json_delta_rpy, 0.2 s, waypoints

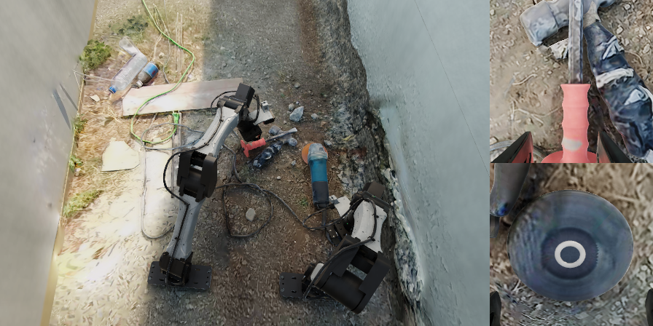R 172 -319 60, -2 -6 -100, 42 -90 4, 98. L 513 6 105, 24 -37 -90, -87 -49 -3, 43. Camera -105 0 1001, 48 3 -88, 8 -100 1

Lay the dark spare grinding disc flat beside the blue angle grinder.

{"right": {"position": {"x": -2.2, "y": 0.8, "z": -0.9}, "rotation": {"roll": -0.1, "pitch": 0.5, "yaw": 0.1}}, "left": {"position": {"x": -0.4, "y": 0.1, "z": -2.3}, "rotation": {"roll": 0.3, "pitch": 0.1, "yaw": -0.1}}}
